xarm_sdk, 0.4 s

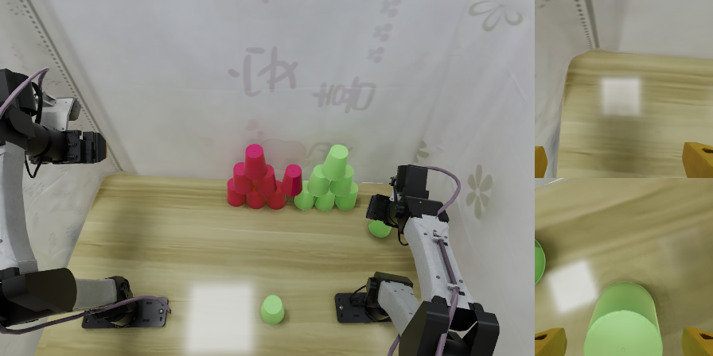R 217 -365 90, 43 -15 -89, -35 -94 -1, 64. L 272 355 310, 49 0 -87, 2 -100 1, 74. Camera -155 -40 860, 54 -1 -84, -2 -100 0
right.set_servo_cartesian([217.1, -364.9, 89.6, -179.6, -27.0, -20.6])
right.set_gripper_position(577)
left.set_servo_cartesian([271.6, 355.2, 310.1, 179.5, -29.1, 1.3])
left.set_gripper_position(671)

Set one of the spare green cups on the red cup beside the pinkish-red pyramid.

right.set_servo_cartesian([212.8, -363.0, 82.6, -179.9, -25.9, -19.6])
right.set_gripper_position(499)
left.set_servo_cartesian([271.9, 355.1, 310.4, 179.5, -29.1, 1.3])
left.set_gripper_position(681)
